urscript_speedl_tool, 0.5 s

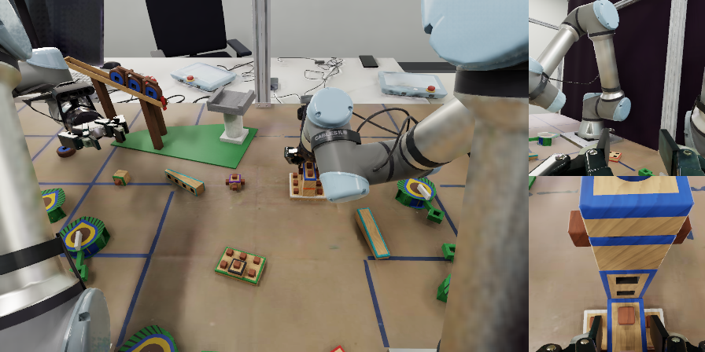R 117 515 623, 2 85 52, 100 1 -4, 46. L -317 345 499, 71 -17 -69, -70 -8 -71, 46. Camera 587, 0 67 75, 100 1 0

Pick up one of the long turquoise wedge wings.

speedl(in_tool([-0.001, -0.001, -0.046, 0.00, 0.00, -0.01]), a=5) # right
rq_move(120) # right
speedl(in_tool([0.000, 0.000, 0.000, 0.00, 0.00, 0.00]), a=5) # left
rq_move(121) # left
